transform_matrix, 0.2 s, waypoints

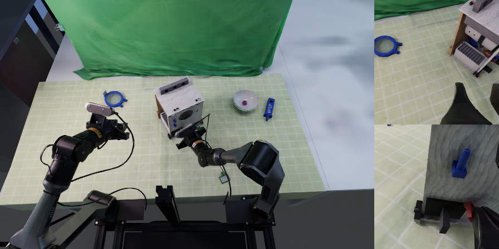R 321 1 69, 78 41 -47, 53 -83 17, 0. L 226 222 288, 69 -25 -68, -31 -95 4, 32. Camera -136 -10 934, 49 0 -87, 1 -100 0
right matrix: 0.321 0.534 0.782 0.321 0.383 -0.829 0.408 0.001 0.866 0.169 -0.471 0.069; gripper: 0.000
left matrix: 0.654 -0.314 0.689 0.226 -0.189 -0.949 -0.253 0.222 0.733 0.036 -0.679 0.288; gripper: 0.032

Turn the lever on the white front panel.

right matrix: 0.308 0.542 0.782 0.318 0.388 -0.822 0.417 0.013 0.869 0.175 -0.463 0.068
left matrix: 0.654 -0.314 0.689 0.226 -0.190 -0.949 -0.252 0.222 0.733 0.034 -0.680 0.288
